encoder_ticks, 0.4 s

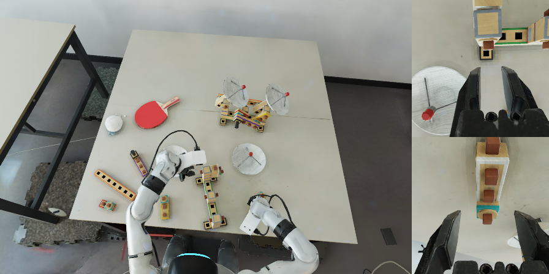R joints -68 -77 79 -13 -31 -10 64, 293 -229 75, 33 -20 -92, 50 86 -1, 57. L joints -101 34 -88 49 -51 35 -68, 382 48 163, 12 -47 -88, -96 -27 1, 23. Camera 65 -12 1050, 47 2 -88, 6 -100 1
1276,1175,2942,1900,1694,1932,2776,57,902,2438,1041,2604,1472,2452,1271,23

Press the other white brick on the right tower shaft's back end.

1317,1172,2950,1787,1615,2064,2797,58,902,2438,1041,2604,1472,2452,1271,24
